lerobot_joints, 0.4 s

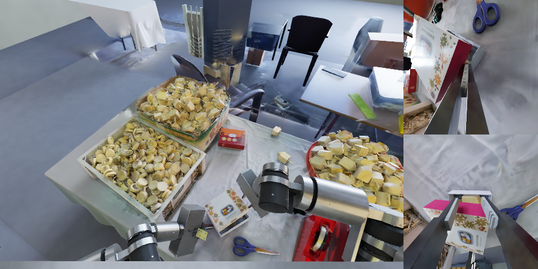R joints 136 -91 13 79 37 -87 -45, 377 -169 95, 14 6 -99, -86 -49 -15, 33. L joints -79 -102 154 -86 10 46 60, 296 -25 63, 27 -66 -70, -77 29 -57, 0. Torso joints 14. Base. Camera 80 -1 812, 67 1 -75, 0 -100 -1
{"right_j1.pos": 135.8, "right_j2.pos": -91.5, "right_j3.pos": 12.9, "right_j4.pos": 79.2, "right_j5.pos": 37.4, "right_j6.pos": -87.1, "right_j7.pos": -45.0, "right_grip.pos": 43, "left_j1.pos": -79.1, "left_j2.pos": -102.0, "left_j3.pos": 154.0, "left_j4.pos": -85.5, "left_j5.pos": 10.2, "left_j6.pos": 46.0, "left_j7.pos": 59.8, "left_grip.pos": 0, "t1.pos": 13.7, "forward.pos": 0.0, "left.pos": 0.0, "turn_left.pos": 0.0}

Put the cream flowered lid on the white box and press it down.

{"right_j1.pos": 134.7, "right_j2.pos": -91.0, "right_j3.pos": 12.7, "right_j4.pos": 79.5, "right_j5.pos": 36.8, "right_j6.pos": -86.2, "right_j7.pos": -44.6, "right_grip.pos": 42, "left_j1.pos": -79.2, "left_j2.pos": -102.2, "left_j3.pos": 154.0, "left_j4.pos": -84.7, "left_j5.pos": 10.1, "left_j6.pos": 45.9, "left_j7.pos": 60.1, "left_grip.pos": 0, "t1.pos": 13.7, "forward.pos": -0.1, "left.pos": 0.2, "turn_left.pos": 0.0}
